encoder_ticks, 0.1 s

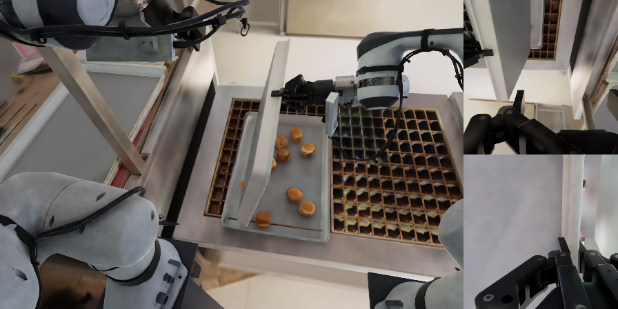R joints -47 73 65 -120 45 151 -51, 526 54 113, 0 99 -15, 0 15 99, 11. L joints -5 -62 -6 -160 -3 126 -13, 349 241 397, 46 -2 -89, -3 100 -4, 88. Camera -106 7 719, 54 19 -82, 19 -98 -10
1516,2883,2788,684,2556,3770,1469,11,1989,1344,1975,223,2010,3487,1901,88

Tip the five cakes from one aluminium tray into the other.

1498,2901,2789,686,2553,3745,1460,0,1989,1344,1975,223,2010,3487,1901,88
